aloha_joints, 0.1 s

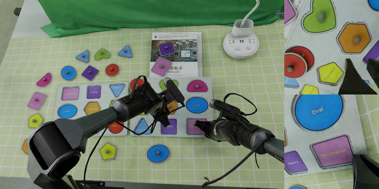R joints 38 89 -36 -3 25 59, 225 -131 23, 23 15 -96, -30 -93 -22, 5. L joints -46 104 -69 12 48 7, 289 43 69, 23 -9 -97, -84 -53 -15, 31. Camera 1 -5 837, 41 13 -90, 6 -99 -12
[-0.801, 1.821, -1.206, 0.201, 0.834, 0.115, 0.31, 0.661, 1.561, -0.628, -0.050, 0.432, 1.024, 0.05]

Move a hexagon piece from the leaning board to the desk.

[-0.823, 1.929, -1.311, 0.227, 0.786, 0.101, 0.32, 0.660, 1.573, -0.620, -0.050, 0.423, 1.026, 0.04]
